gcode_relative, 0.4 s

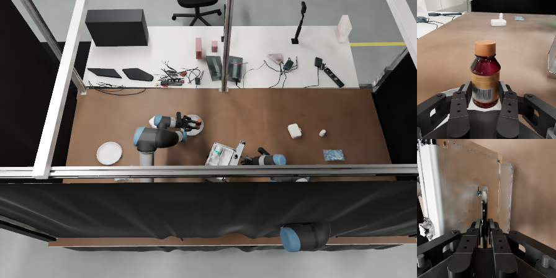R 247 -82 233, 24 65 -72, -25 -68 -69, 10. L 610 255 86, 9 -92 -38, -99 -10 2, 38. Camera -493 146 2055, 45 0 -89, 1 -100 0

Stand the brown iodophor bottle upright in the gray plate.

T1 G91 G1 X0.0 Y0.0 Z0.0 A0.0 B0.0 C0.0 S0.0
T2 G91 G1 X-0.3 Y0.0 Z0.2 A0.0 B-0.2 C-0.2 S16.9
